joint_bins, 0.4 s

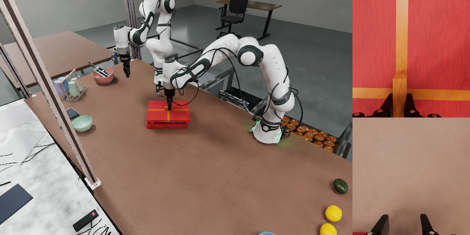R joints 13 -29 -7 -153 -2 125 53, 369 -481 247, 0 1 -100, -69 -72 0, 40. L joints -62 31 0 -99 2 132 -21, 324 -64 122, 3 -1 -100, -69 -73 -1, 15. Camera 1082 759 972, -54 -54 -64, -71 71 0

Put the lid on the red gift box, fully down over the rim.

128 128 128 128 128 128 128 113 128 128 128 128 129 128 127 0
